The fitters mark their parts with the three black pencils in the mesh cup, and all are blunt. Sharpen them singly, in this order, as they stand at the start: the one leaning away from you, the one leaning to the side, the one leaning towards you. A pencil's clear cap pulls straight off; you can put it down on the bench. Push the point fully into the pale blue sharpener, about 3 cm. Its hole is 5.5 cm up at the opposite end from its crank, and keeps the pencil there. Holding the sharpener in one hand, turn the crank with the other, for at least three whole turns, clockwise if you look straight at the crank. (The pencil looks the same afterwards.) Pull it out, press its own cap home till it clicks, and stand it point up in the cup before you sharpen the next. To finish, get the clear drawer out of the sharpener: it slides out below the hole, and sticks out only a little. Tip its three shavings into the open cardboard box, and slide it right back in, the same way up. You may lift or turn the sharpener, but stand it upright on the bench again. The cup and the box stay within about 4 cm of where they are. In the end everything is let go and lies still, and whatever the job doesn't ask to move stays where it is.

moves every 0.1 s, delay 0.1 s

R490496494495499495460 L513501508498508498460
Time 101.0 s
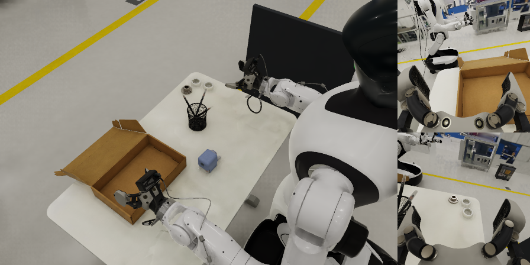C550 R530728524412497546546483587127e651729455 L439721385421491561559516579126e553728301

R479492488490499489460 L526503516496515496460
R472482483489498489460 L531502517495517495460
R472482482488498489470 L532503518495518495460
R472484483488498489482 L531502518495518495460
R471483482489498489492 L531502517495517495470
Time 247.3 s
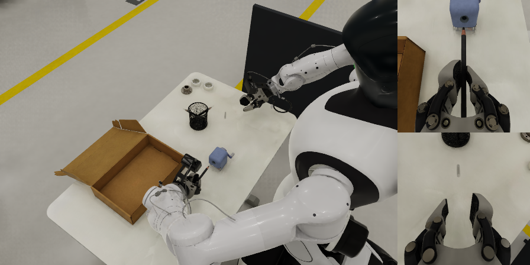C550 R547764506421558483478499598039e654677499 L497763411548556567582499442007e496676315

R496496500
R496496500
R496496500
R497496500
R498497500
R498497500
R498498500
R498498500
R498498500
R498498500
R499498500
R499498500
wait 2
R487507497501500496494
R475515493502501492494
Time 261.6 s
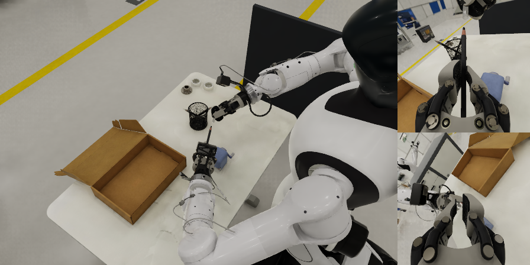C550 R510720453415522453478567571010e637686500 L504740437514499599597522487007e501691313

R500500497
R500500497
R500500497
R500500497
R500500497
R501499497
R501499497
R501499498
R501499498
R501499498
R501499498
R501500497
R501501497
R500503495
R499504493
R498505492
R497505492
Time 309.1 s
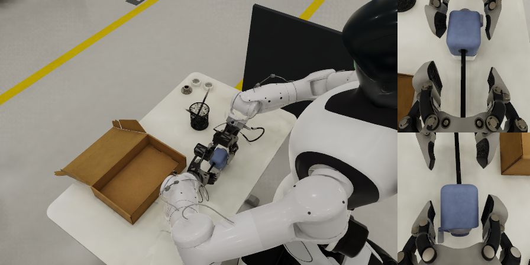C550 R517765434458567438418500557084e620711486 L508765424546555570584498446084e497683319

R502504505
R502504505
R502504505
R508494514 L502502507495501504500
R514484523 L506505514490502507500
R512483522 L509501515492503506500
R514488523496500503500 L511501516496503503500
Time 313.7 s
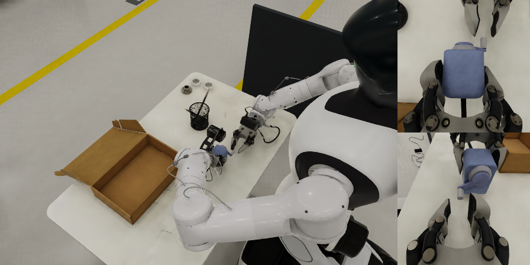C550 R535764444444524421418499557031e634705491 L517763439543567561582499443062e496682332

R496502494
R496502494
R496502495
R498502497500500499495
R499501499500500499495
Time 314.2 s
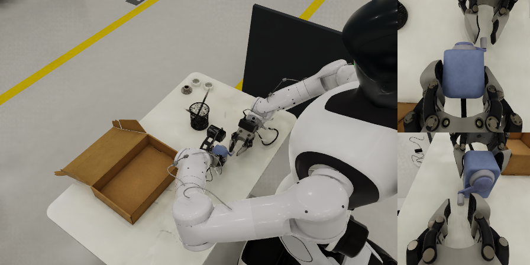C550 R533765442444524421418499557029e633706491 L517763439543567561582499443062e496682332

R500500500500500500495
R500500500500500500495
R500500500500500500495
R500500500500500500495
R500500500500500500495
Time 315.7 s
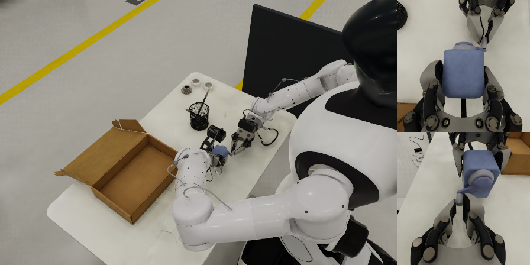C550 R533765442444524421418499557011e632706491 L517763439543567561582498443062e496682332

hold
hold
hold
R503493497
R505485496
R504478496
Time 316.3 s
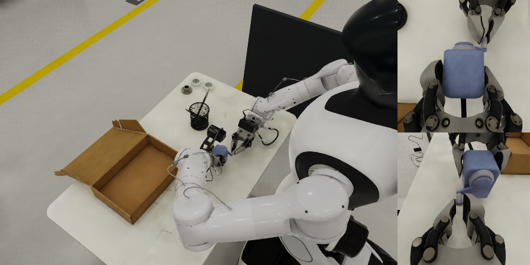C550 R534763442444525421418499558012e634705491 L517763439543567561582498443062e496682332

R502477497
R497476499
R494476501
R489477504
R487479507
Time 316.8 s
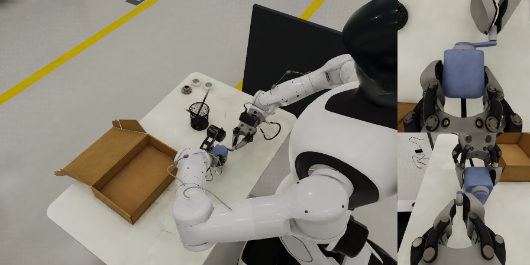C550 R533754443444525421418500557011e635701494 L517763439543567561583499444062e496682331

R484482509
R482486511e486493505
R481493513e482494504
R482498515
R483504514
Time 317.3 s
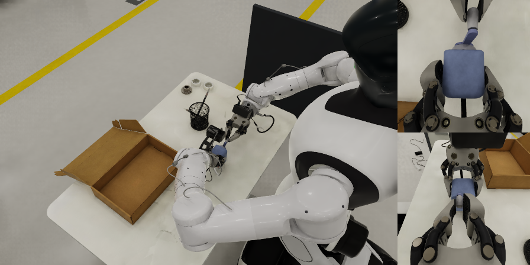C550 R525749447445524420418499557012e630699495 L516763439543567561583499444062e496682331

R482506514
R484510513
R486513512
R489517510e480500497
R492519508e480499497
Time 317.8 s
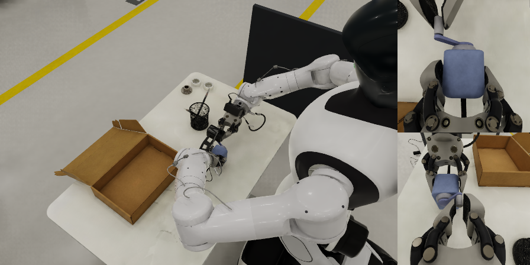C550 R518754452444523420418499557012e621701493 L517763439543567561582499443062e496682331

R496521505
R498522503
R501522501
R505522499
R509521496
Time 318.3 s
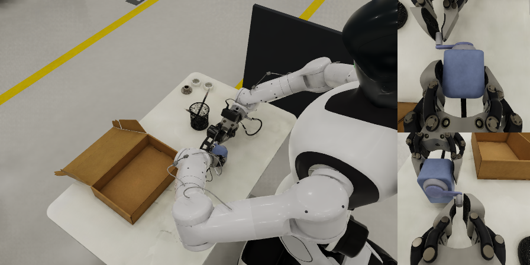C550 R517763453444523421418498557012e616703491 L517763439543567561582498443062e496682332

R511520494
R514516491e503500501
R516513490e506498503
R519507488
R518502486
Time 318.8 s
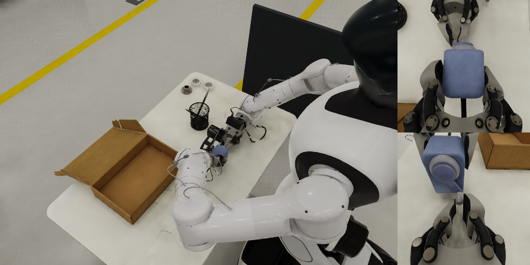C550 R523770449443525421419498558012e618704490 L517763439543567561582498443062e496682332

R519498484
R518494484
R516489485
R514486486
R512483489
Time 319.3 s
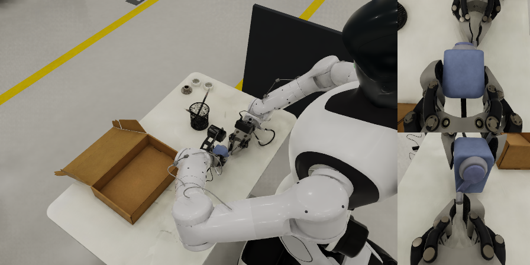C550 R531768444444525421419499558012e626702493 L517763439543567561582498443062e496682332

R509480490
R505477493
R503476495
R499475497
R496475499
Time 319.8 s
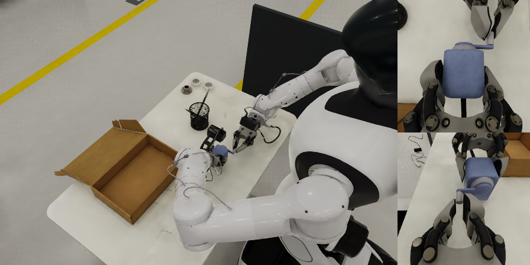C550 R534759442444525421419499558012e632697496 L517763439543567561582498443062e496682332

R492476502
R490477504
R487480506
R484483508
R482488511
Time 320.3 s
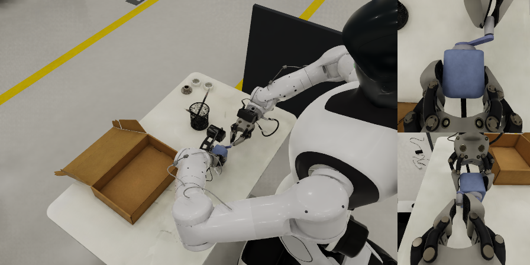C550 R530751444445525420418499557012e631695497 L516763439543567561583499444062e496682332

R480492514
R480497515 L502500500
R480501515 L502500500
R488501510 L502500500
R490504509
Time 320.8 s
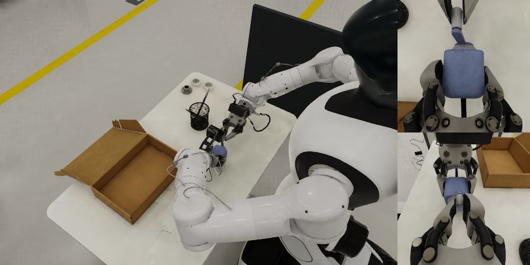C550 R522750449445524420418499557012e625696496 L516763439543567561583499444062e496682331

R490506509
R490507509
R494504506
R496504505e491495501
R496505504e490495501
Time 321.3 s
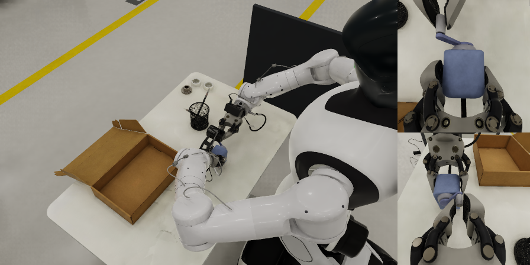C550 R519752451444524420418499557012e621697495 L516763439543567561582499443062e496682331

R496507505
R496507504
R496507504
R497505503
R499503503
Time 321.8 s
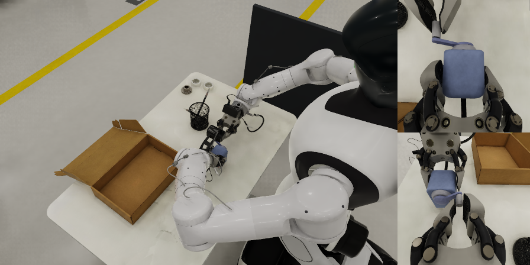C550 R517755452444524421418499557012e617697495 L517763439543567561582499443062e496682331

R500501502
hold
hold
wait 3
R498508503
R496516503
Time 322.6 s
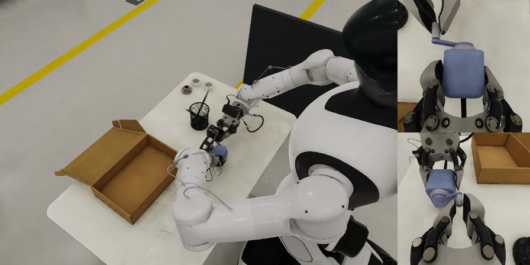C550 R517756453444523420418498557012e616698494 L517763439543567561582499443062e496682332

R499521502
R502521499
R506521497
R509520495
R512517492
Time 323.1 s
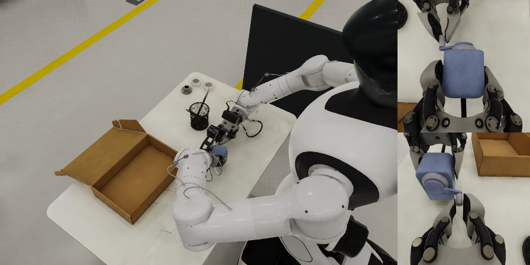C550 R518766452444524421418498558012e614701491 L517763439543567561582498443062e496682332

R514515489
R517510487e508499503
R518506484e510497504
R519500483
R518496482
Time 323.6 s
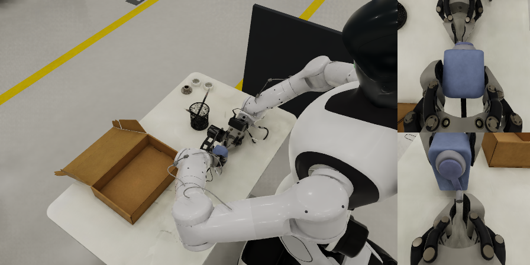C550 R525771449443525422419498558011e618702492 L517763439543567561582498443062e496683332

R517491482
R516488483
R514484485
R512481486
R508478489
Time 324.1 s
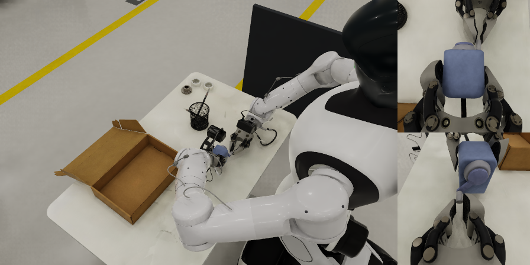C550 R533767443443525422419499558011e626698495 L517763439543567561582498443062e496683332

R505476491
R501474494
R498474496
R494474498
R491475500
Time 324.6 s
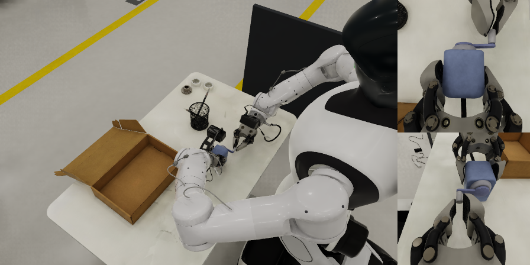C550 R533756443444525421418499558011e630693498 L517763439543567561582499443062e496682332

R488477503
R486479505
R483484508
R482488510
R480493512
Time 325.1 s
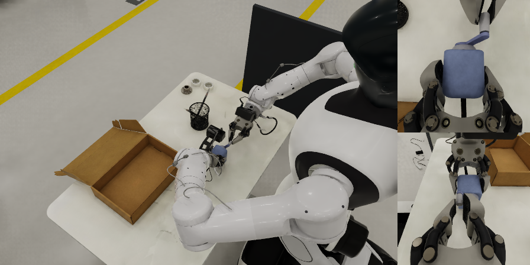C550 R528750446445524420418499557011e628692498 L516763439543567561583499444062e496682331

R481496513
R481501512
R482505512
R484510510
R486512509
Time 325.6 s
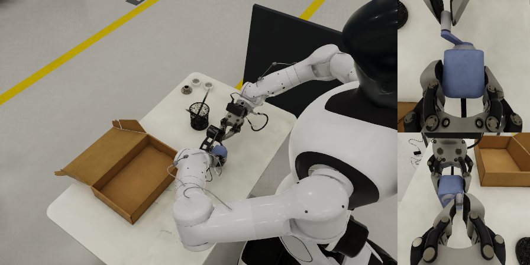C550 R519752451444524421418499557012e620694497 L516763439543567561582499443062e496682331

R490515507
R493518505
R497520502
R499521501
R503520498
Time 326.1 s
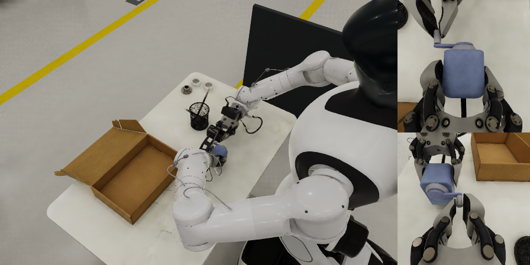C550 R517761453444524420418499557012e614699493 L517763439543567561582499443062e496682331

R506520496
R509518494
R512517492
R515514490
R517510488
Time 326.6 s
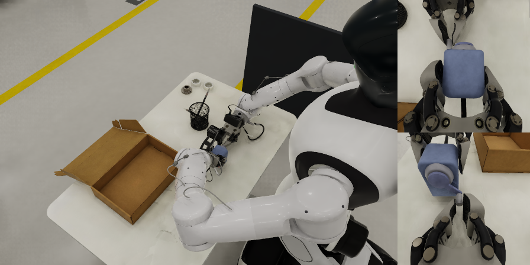C550 R521769451443524421419498558012e615702491 L517763439543567561582498443062e496682332

R519505485
R519501483 L498500500
R518495482 L498500500
R517492482
R511492487
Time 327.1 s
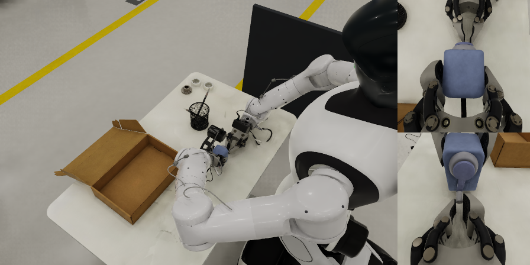C550 R529770446443525422419498558011e622701493 L517763439543567561582498443062e496683332

R509489489
R510485488
R509480488
R507477490
R503483493
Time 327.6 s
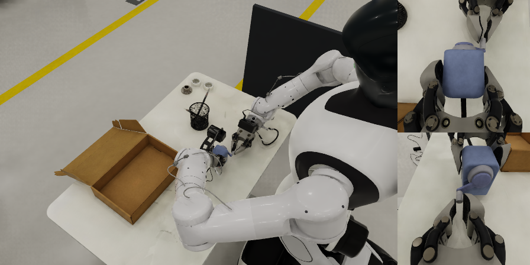C550 R534764443444525421419499558011e627698496 L517763439543567561582498443062e496682332

R500491495
R499495495
R499495495
R499495495
R499495495
R499495496
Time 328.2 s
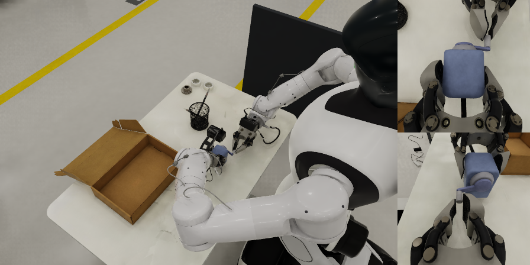C550 R534763442444525421419499558011e629697496 L517763439543567561582498443062e496682331

R499496496
R499497497
R499497497
R499497497
R499497497
R499497497
R500497497
R500497498
R500498498
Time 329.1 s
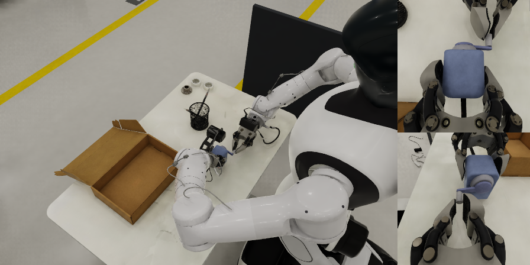C550 R534762442444524421418499558011e629697496 L517763439543567560582498443062e496682331

hold
hold
R500500499500500500525
R500500499500500500525
R500501502500500500517
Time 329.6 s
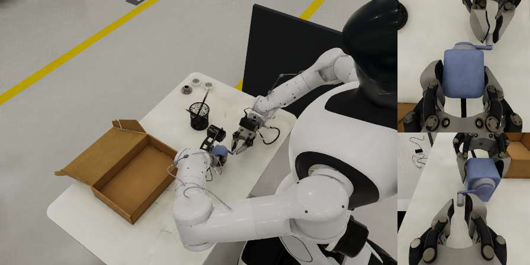C550 R534762441444524420418499557032e629697496 L517763439543567561582499443062e496682332

R500502503
R500503504
R501504505
R501504505
R508503517502501499540 L500506499
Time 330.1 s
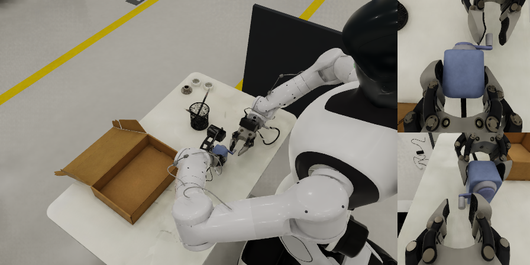C550 R534761440445523420418499557035e629696497 L517763439543567561582499443062e496683332

R515503530503501498540 L500511499
R504499529508501494537 L500514499
R490495520513501491519 L500514500
R482487512514500491508 L499508500500499501523
R482486511514500491500 L499503500500499501523
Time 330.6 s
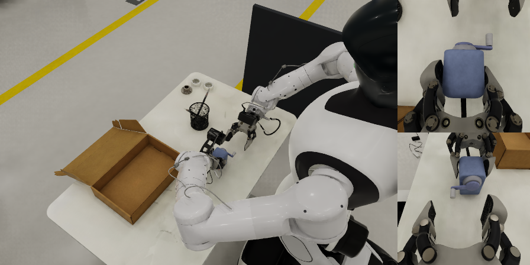C550 R533759449448540425418500557084e629691499 L517767439543567561583499444064e496684332

R481492502514500491500 L500501500499500500520
R479497492514500491500 L500502499499501500505
R480504480513500492500 L491500488
R482508477511500493500 L482498477
R491509483507499494500 L483499479
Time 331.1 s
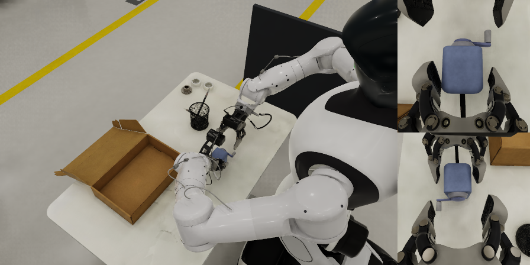C550 R522758443455564437418499557084e621687500 L513767435543567561582499443084e496684330

R493509489504500497500 L489499484501500500460
R493512494503501498500 L491498484501500499460
R495513494 L489500483500500500462
R496513500502501498500e495509495 L493500489500500500481
R497513502502502498500e497509495 L495500492503501498492e502505492
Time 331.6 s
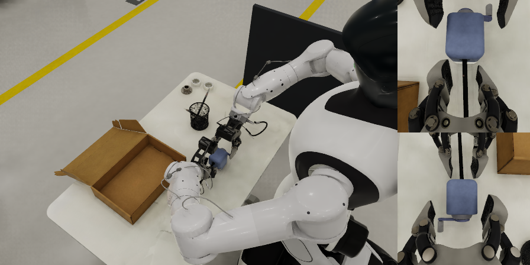C550 R519761437458567438417499555084e614689498 L508766428543566561583499444036e496683323

R495511502 L496501492504501497500
R495511504 L493504492504500497500
R496511504 L495502494504500497500
R496510504 L495502494503500497500
R497510503 L495503493503501497500
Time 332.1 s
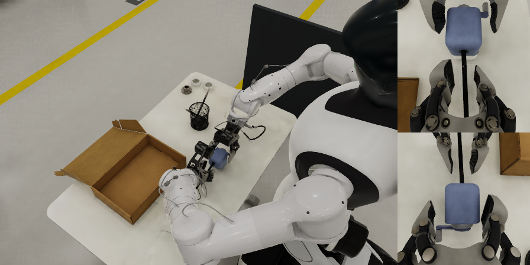C550 R517763434458567439417499556084e612692496 L507766425548559566581499442035e497684321

R497510504 L495503494503500498500
R499509505501501499460 L496503496502500499466
R500508507501501499460 L498502499500500500466
R501507508501501499460 L499502499499500500478
R501507507502501499460 L500501500500500500495
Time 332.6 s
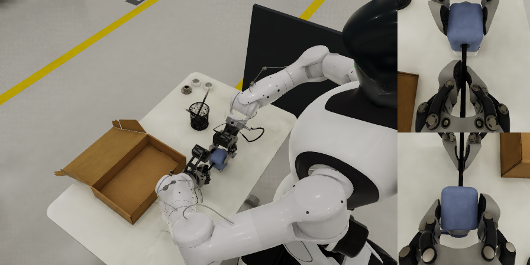C550 R516764433458567439417499556062e611693495 L506766423549556567581499442006e497686320

R501507507502501499460 L500501500500500500495
R501507507502501499460 L500501500500500500495
R501507507
R501507507
R501507507
R501506507
R501506507
R501506507
R501507507
R501507507
R501506507
R501506507
R501506507
R501506507
R501506507
R501506507 L493501491
R501506507 L487501482
R501506507 L482500476
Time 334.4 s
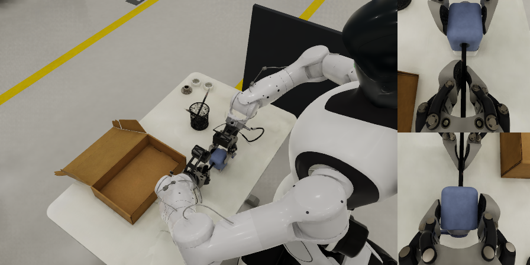C550 R516764433458567439417499556062e611693495 L504767420549555567581499441006e498685318

R501506507 L483499477
R501506507501502499524 L483491478
R501506507501502499524 L482485477
R502506506501501499521 L489488487
R501502503500500500505 L498494497
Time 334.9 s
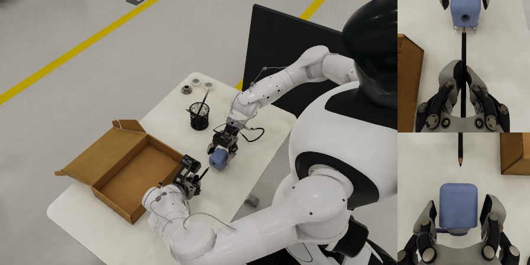C550 R517765434458568440417499556083e612692496 L495764410548556567582499442006e498682313

R506492512 L503497501
R512482521 L502498501
R512477521 L502498501e497493504
R512483522499505501460 L502498501e497492504
R513491528499508502460 L501498500
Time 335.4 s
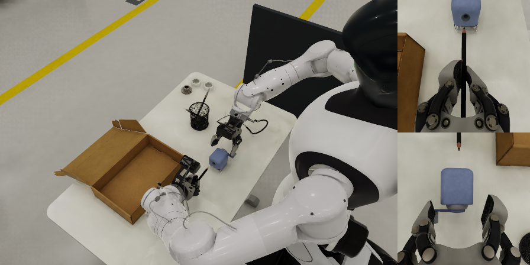C550 R521760443456568441419499559073e619688499 L496764410549556567581499442006e498681312

R515495532499509502466 L501497501
R514497532498510502485 L501497501
R514499532498511502494 L501497501
R514501532498511502500 L502498501
R509500519498507501500 L502498501e497493504
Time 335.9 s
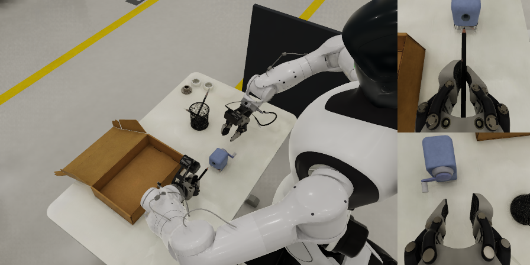C550 R529760461444566449432498573039e633685501 L496764410549556567581499442006e497680313

R509500521499507501500e519501498 Le497492505
R510499527498509503500e522500498
R513501535499511503500
R509501522499507501500
R509501523499508501500
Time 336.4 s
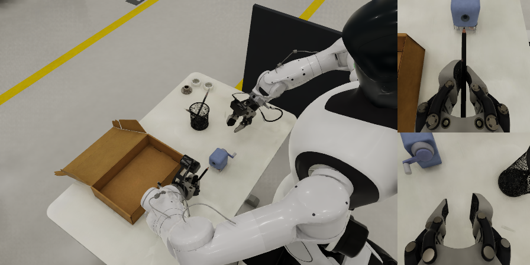C550 R534761473436564457442498582039e642683501 L496763410549556567581499442006e496678314

R510501530498510502500
R514503537499512502500
R509502527500508501500 Le498494505
R510502526499508501500 Le497493505
R511501532498510502500
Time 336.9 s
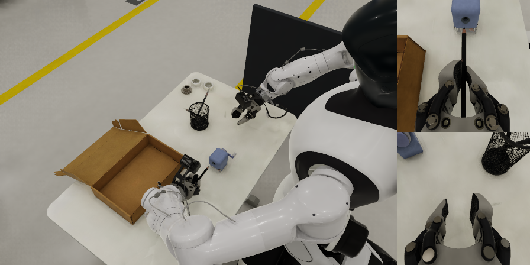C550 R538761485428560465455498589039e649681500 L496763410549555567581499442006e496677315

R514503538499512502500
R509502527500509501500
R508502522500507501500
R507501521499506501500
R508501522499506501500
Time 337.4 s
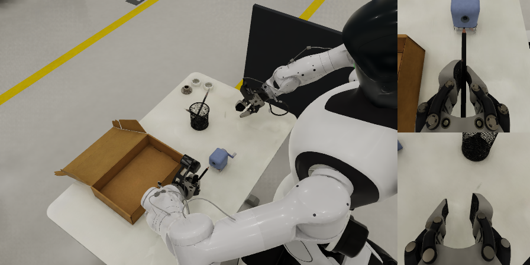C550 R543763497423559475469498595039e652679499 L496763410549556567581499442006e496676316

R506500517500505501500
R505501515500505501500 Le498494505
R504500513500504501500 Le498494505
R504500512500503500500
R504500511500503500500
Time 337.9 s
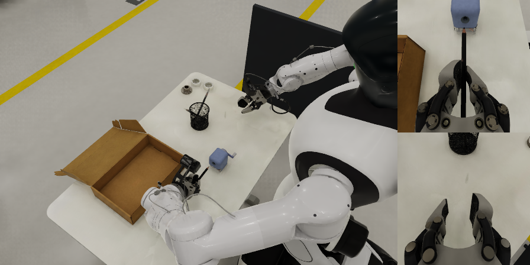C550 R545763503421558480475499597039e654679499 L496763410549556567581499442006e495675317

R503500511500503501500
R503500511500503501500
R503501509
R502500506
R501500504
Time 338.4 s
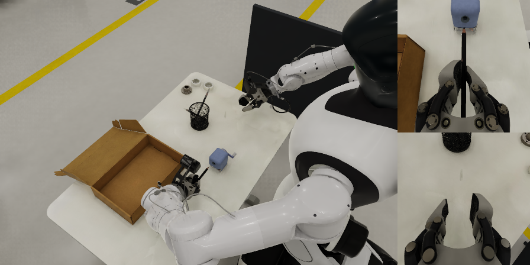C550 R546763505420557482477499597039e654678499 L496763410549556567581499442006e495675317

R501499503
R501499503
R501499503
R500500503
R500500502
R500500502
R500499502
R500499502
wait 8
R489509498500501495494
R478518495501501490494
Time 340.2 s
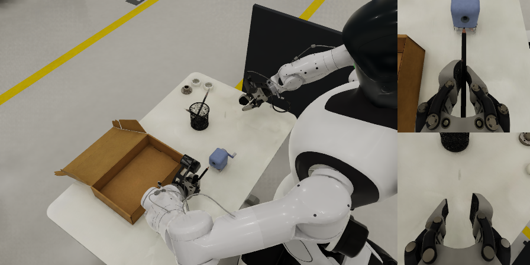C550 R546765507422560484479499598037e652680499 L496763410549556567581499442006e495675317

R476513493502500492500
R479510496502500494500
R482511498501500494500
R484507496500500496500
R486504498
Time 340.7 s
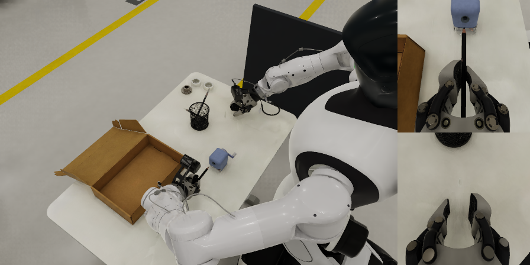C550 R535771504429569484479500598033e644685500 L496763410549556567581499442006e495675317

R488503499501500498500
R488503498
R492501499
R494501499
R494501500
